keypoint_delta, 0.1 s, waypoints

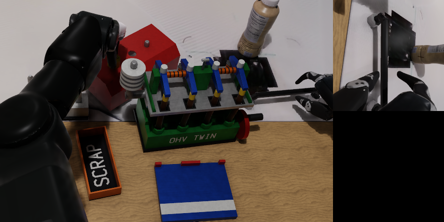R 425 696 640, -48 67 57, -17 -71 68, 27, tips -1 92 171, -1 139 178, -14 100 120, -32 100 119, -50 103 119. L -5 660 636, 18 98 0, 1 0 100, 25, tips -1 99 164, -4 142 174, 7 102 116, 26 106 115, 44 111 111. Camera 759, 13 78 61, 99 -16 0

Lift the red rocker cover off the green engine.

R500501500502503497500495503t500501500i500499500 L503511500499500474499500525t500500500i500500500
